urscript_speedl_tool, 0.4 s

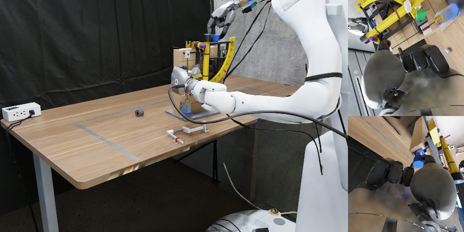R 191 166 1578, 1 100 0, 75 0 -66, 29, tips -81 -144 223, -78 -182 224, -38 -138 130, -17 -140 127, 0 -149 119. L 68 262 1359, 44 3 90, -88 23 42, 30, tips -56 151 219, -57 192 220, -22 149 125, -2 151 121, 15 158 110. Camera 496, 0 32 95, 100 0 0

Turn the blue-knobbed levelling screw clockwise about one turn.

speedl(in_tool([-0.002, 0.002, -0.001, 0.01, -0.01, 0.53]), a=5) # right
rq_move(130) # right
set_thumb([-0.004, 0.006, 0.001]) # right
set_index([-0.001, -0.004, 0.001]) # right
set_middle([0.000, 0.000, 0.000]) # right
set_ring([0.000, 0.000, 0.000]) # right
set_little([0.000, 0.000, 0.000]) # right
speedl(in_tool([0.000, 0.000, 0.000, 0.00, 0.00, 0.00]), a=5) # left
rq_move(175) # left
set_thumb([0.000, 0.000, 0.000]) # left
set_index([0.000, 0.000, 0.000]) # left
set_middle([0.000, 0.000, 0.000]) # left
set_ring([0.000, 0.000, 0.000]) # left
set_little([0.000, 0.000, 0.000]) # left
